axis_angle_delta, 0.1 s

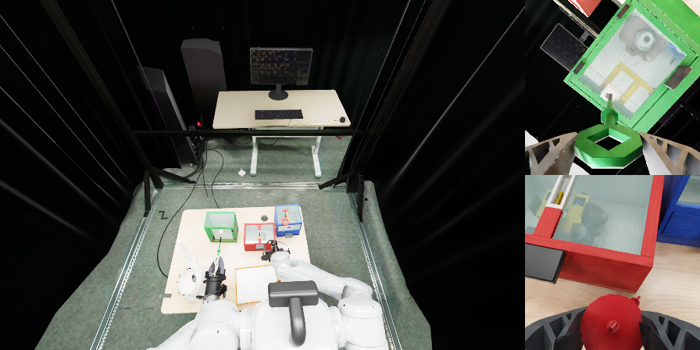R 370 14 102, 55 10 -83, 18 -98 0, 37. L 317 300 169, 100 -5 0, 4 77 -63, 42. Camera -57 72 1274, 64 -1 -77, -3 -100 -1

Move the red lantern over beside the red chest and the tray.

right position: 0.0 0.0 0.0; gripper: 0.0
left position: -0.1 0.2 0.0; rotation: 0.13 0.05 0.99 0.5; gripper: 0.0
